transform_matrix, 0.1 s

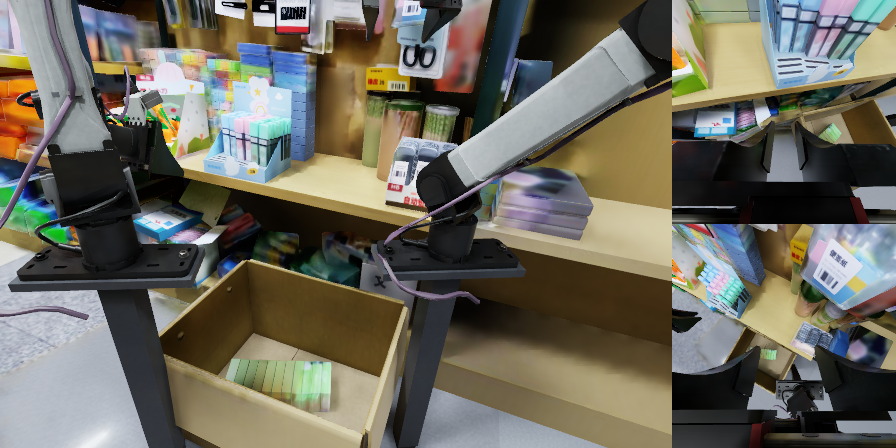R 192 -169 309, 83 2 -55, 3 -100 1, 87. L 330 248 32, 65 -67 -36, -68 -72 13, 32. Camera -416 -4 285, 88 -12 -46, -11 -99 5
right matrix: 0.550 0.031 0.834 0.192 0.025 -0.999 0.020 -0.169 0.834 0.010 -0.551 0.309; gripper: 0.087
left matrix: 0.349 -0.679 0.646 0.330 -0.160 -0.722 -0.673 0.248 0.923 0.132 -0.361 0.032; gripper: 0.032

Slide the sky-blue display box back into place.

right matrix: 0.550 0.030 0.835 0.192 0.025 -0.999 0.020 -0.169 0.835 0.010 -0.551 0.309
left matrix: 0.239 -0.706 0.666 0.357 -0.092 -0.700 -0.709 0.252 0.967 0.108 -0.232 0.052; gripper: 0.031
